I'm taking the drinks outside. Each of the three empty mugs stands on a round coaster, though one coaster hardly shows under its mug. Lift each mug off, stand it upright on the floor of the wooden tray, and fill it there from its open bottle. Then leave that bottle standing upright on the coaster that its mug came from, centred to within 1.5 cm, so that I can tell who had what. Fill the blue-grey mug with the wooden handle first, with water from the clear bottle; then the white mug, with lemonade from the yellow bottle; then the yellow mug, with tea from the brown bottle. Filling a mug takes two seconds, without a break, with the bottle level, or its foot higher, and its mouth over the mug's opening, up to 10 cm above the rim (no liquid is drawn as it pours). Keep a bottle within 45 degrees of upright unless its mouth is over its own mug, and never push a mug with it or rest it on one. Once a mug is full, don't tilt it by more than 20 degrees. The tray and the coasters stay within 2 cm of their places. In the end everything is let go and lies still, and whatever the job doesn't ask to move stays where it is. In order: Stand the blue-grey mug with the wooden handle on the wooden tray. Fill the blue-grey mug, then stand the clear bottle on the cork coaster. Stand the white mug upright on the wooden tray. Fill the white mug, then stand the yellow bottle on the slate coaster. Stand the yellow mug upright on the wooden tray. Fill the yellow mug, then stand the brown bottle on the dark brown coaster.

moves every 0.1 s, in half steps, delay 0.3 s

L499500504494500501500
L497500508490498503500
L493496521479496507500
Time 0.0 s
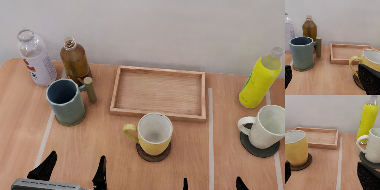C556 R530644294500534594600499500100 L463639307516525595599491485100

L490486532473496510500
L486478546465494511500
L483476555461494513500
L477478566458498516500
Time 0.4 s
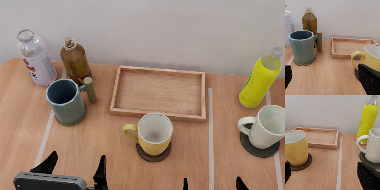C556 R530644294500534594600499500100 L462642309514538591599492488100

L471482571456502516500
L467486579455508512500
L465490586455512508500
L459498595454516506500
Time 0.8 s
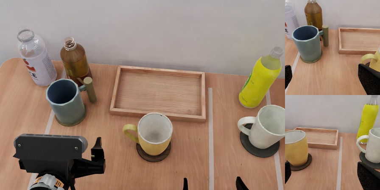C556 R530644294500534594600499500100 L458639319507561579600499492100

L453502597454518506500
L454506591460520506500
L457508581464520505500
L466508559475516506500
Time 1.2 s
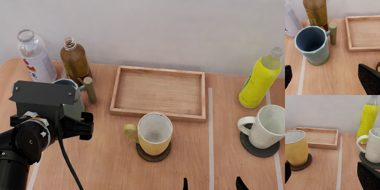C556 R530644294500534594600499500100 L452639332508578562599501486100

L473508540480514505500
L485504520488508504500
L491500509494504503500
L496498503
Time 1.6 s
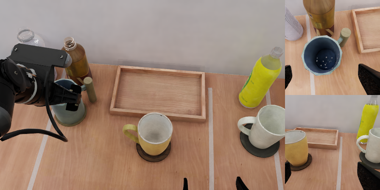C556 R530644294500534594600499500100 L445641345511589545597499477100

L498496502
L498496502
L498496502
hold
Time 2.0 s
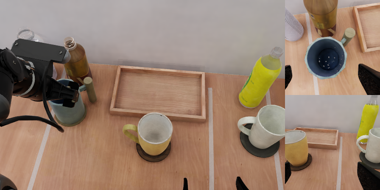C556 R530644294500534594600499500100 L444641347511591541597500474100

hold
hold
hold
L501522510
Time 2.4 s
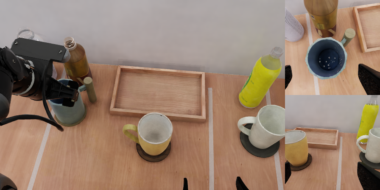C556 R530644294500534594600499500100 L444641347511591541597500474100

L503546522
L506566531
L513574537
L517564532
L518550528
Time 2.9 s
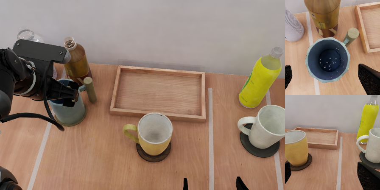C556 R530644294500534594600499500100 L443647349510591540597500475100

L515532520
L514520514
L511512509502500498460
L511506505502500498460
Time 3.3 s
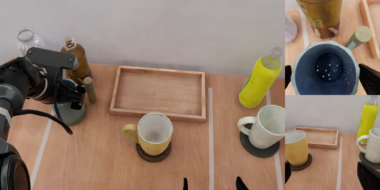C556 R530644294500534594600499500100 L445655353510591540597501474100

L508504503502500498460
L508502503502500498460
L506502501502500498460
L508502501502500498460
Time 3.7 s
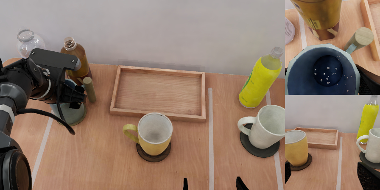C556 R530644294500534594600499500100 L445657354510591540597501474081

L502486502
L496470501
L496450499
L496432501
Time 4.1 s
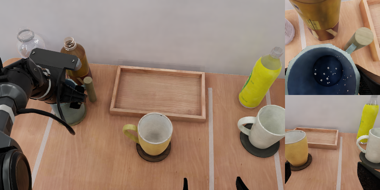C556 R530644294500534594600499500100 L445657354511591540597500474081

L494442501
L492458499
L490476497
L490480497
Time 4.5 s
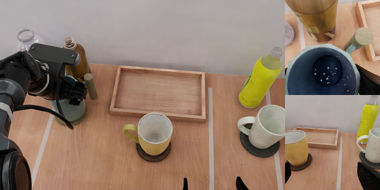C556 R530644294500534594600499500100 L446652354513591539596498473081

L490480499
L492480499
L492482501
L494488501
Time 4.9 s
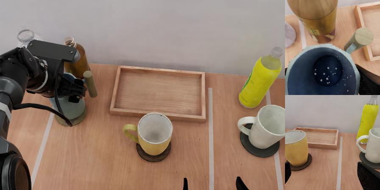C556 R530644294500534594600499500100 L446651354513591539596498473081

L496494501
hold
hold
hold
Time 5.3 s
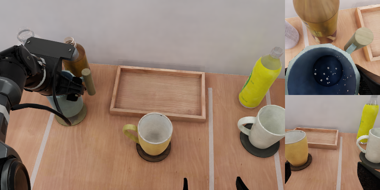C556 R530644294500534594600499500100 L446648354511591540596500473081

L523494503500510500490
L543490506500522500490
L578484511500538502490
L605482514500552502490
L622490519500558500490
L626502523498560498490
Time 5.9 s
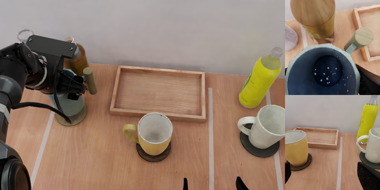C556 R530644294500534594600499500100 L448647355513591540595500469081

L629516525496560499490
L626524523496560499490
L614528519496552499490
L601530512496546499490
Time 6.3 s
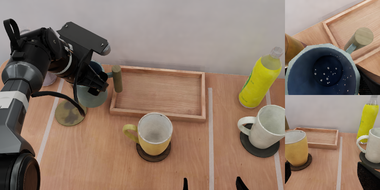C556 R530644294500534594600499500100 L469644360525591534578502438081

L580532507496534499490
L567534503496528499490
L550536499498520498490
L538536497497514496490
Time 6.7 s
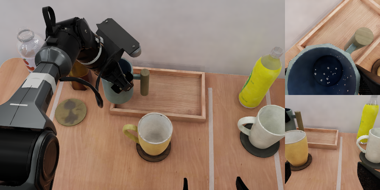C556 R530644294500534594600499500100 L483647363531591527561502421081

L526536498497508496490
L518538498
L516544498498502498506
L514546496
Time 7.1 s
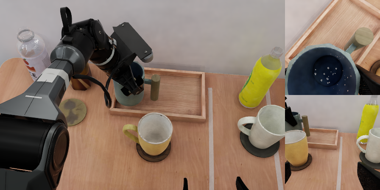C556 R530644294500534594600499500100 L489651364534591523553501415081

L514538496
L514526496
L514516496498502498519
L514514496498502498519
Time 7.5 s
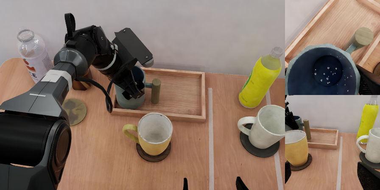C556 R530644294500534594600499500100 L489656363534591522553501415082

L514514496497502496510
L514514496
L509514495
L505514495
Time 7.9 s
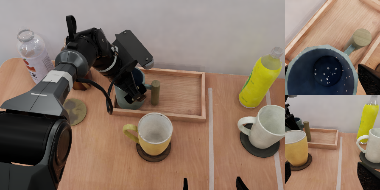C556 R530644294500534594600499500100 L490656364534591523553502415099

L498510500
L493504509
L493500509
L493496509
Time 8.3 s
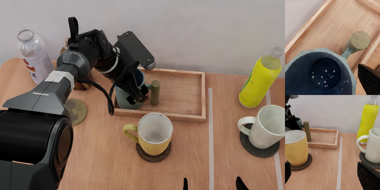C556 R530644294500534594600499500100 L491658363535591522552500415099

L493494505
L494494503
L494496503
L494496503
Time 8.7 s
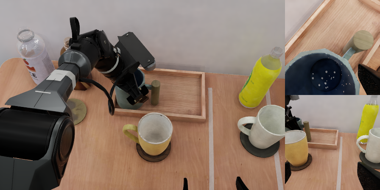C556 R530644294500534594600499500100 L491659364535591521551500414099

L496496503
L496498501
hold
hold
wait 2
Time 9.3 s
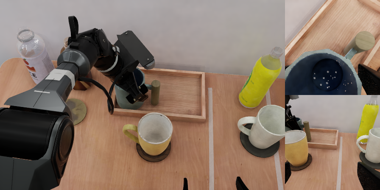C556 R530644294500534594600499500100 L491658364535591522552500414099

L491480493500498500500
L482460488502496500500
L461430481507478493500
L444408475514462486500
L434416479520446481500
L436432487523438479500
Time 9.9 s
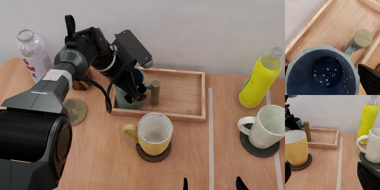C556 R530644294500534594600499500100 L488654363536591523554500416099

L437448497526434480500
L438456505528432480500
L435462513530432482500
L432466518530432484500
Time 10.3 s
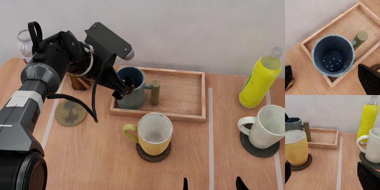C556 R530644294500534594600499500100 L479643359535585540574501433099

L426470520534432485500
L420472521537434489500
L414474518543442492500
L411474516546450494500
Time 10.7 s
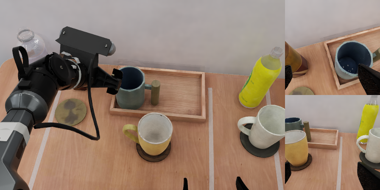C556 R530644294500534594600499500100 L468638361521573565595499470099

L409476515548464497500
L409478513551474501500
L409482513551488501500
L415488514550502499500
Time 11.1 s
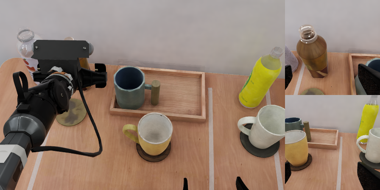C556 R530644294500534594600499500100 L455637363503560580600499497099

L421500513545514502500
L427506510541520502500
L436508503535524503500
L447508499529526504500
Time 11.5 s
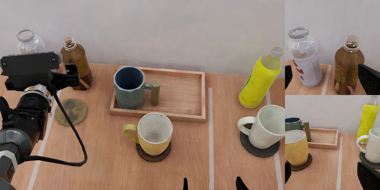C556 R530644294500534594600499500100 L436636365492538592600500509099

L465504497523522503500
L477498497518518501500
L494492499512514500500
L506492501508510501500
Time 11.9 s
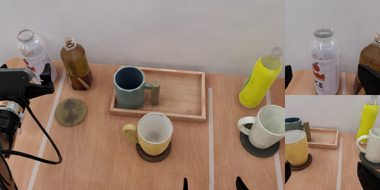C556 R530644294500534594600499500100 L421640365500521598600501500099

L512492500506508499500
L514492500504506499500
L512492500504506499500
L512492500504506499500
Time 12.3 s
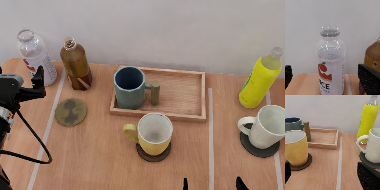C556 R530644294500534594600499500100 L419640365504517598600502496099

L510492501
L506496501
hold
hold
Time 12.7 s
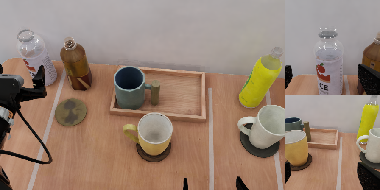C556 R530644294500534594600499500100 L420639365506516599600502494099

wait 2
L501502522
L502504544
L503508566
L503512580
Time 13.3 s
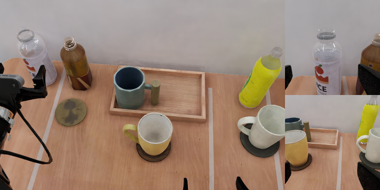C556 R530644294500534594600499500100 L420639366506515599600502493099

L500512557
L499512551
L501512550
L503510550
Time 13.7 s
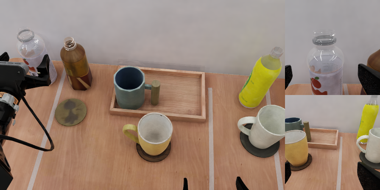C556 R530644294500534594600499500100 L421640377508514599600501492099

L502510544
L500508530
L500508518
L499506510498496500460
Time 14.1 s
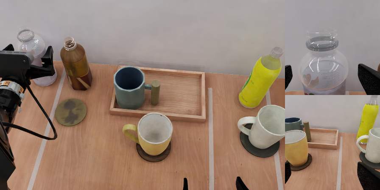C556 R530644294500534594600499500100 L422641385507515599600501492099

L501506504498496500460
L501504504498498502460
L500504502498498502460
L500504502498498502460
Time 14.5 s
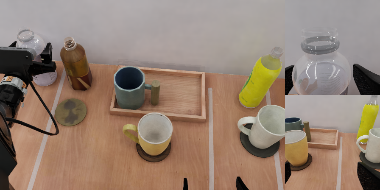C556 R530644294500534594600499500100 L422642387507515599600500493069

L500504502498498502460
L498486500
L496470499
L495442497
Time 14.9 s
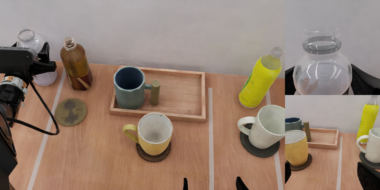C556 R530644294500534594600499500100 L422642387506515599600501493069

L499414496
L500420498
L500444498506502499490
L502470498
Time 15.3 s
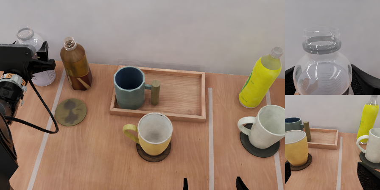C556 R530644294500534594600499500100 L421638387505519598600501495069

L500480498
L500478498
L500478498
L500480498
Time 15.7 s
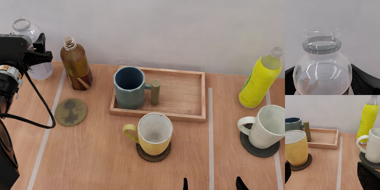C556 R530644294500534594600499500100 L422634387506518598600501494069

L500484498
L500490500
L500494500
hold
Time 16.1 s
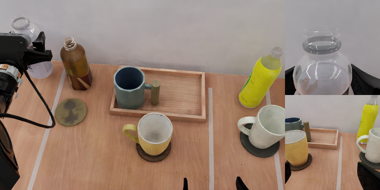C556 R530644294500534594600499500100 L422632387506517598600501494069

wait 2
L514496472497498505490
L527494446491496509490
L552502410484496516490
L569514389479494521490
